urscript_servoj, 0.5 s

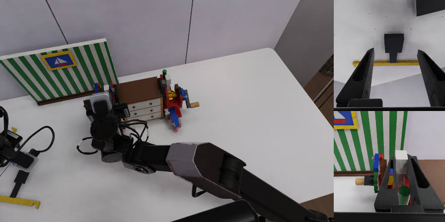R joints 57 146 -110 -38 -59 -3, 457 94 169, 100 -4 -1, -4 -100 1, 14. L joints 7 118 -91 47 12 137, 394 420 44, 18 25 -95, -80 60 1, 53. Camera 58 25 663, 51 -13 -85, -26 -97 0
servoj([0.9918, 2.5422, -1.9215, -0.6561, -1.0278, -0.0480]) # right
rq_move(218) # right
servoj([0.1232, 2.0613, -1.5868, 0.8265, 0.2056, 2.3913]) # left
rq_move(111) # left

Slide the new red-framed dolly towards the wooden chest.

servoj([1.0012, 2.5491, -1.9034, -0.6763, -1.0438, -0.0507]) # right
rq_move(255) # right
rq_move(109) # left
